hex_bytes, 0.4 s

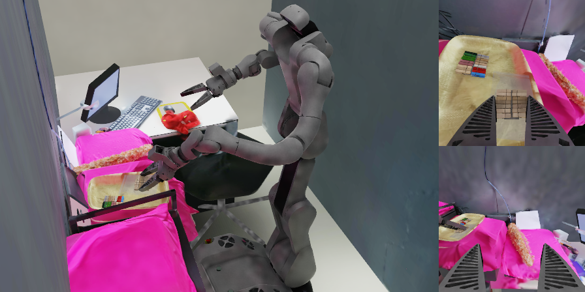R -142 1070 1918, -86 36 -36, -39 -1 92, 119. L -301 1212 1522, -70 69 19, 0 -27 96, 63. Base. Camera 1276, 0 56 83, 100 0 0

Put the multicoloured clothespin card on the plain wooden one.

8008008008008008000237D87F680D8067F67F2592800800800
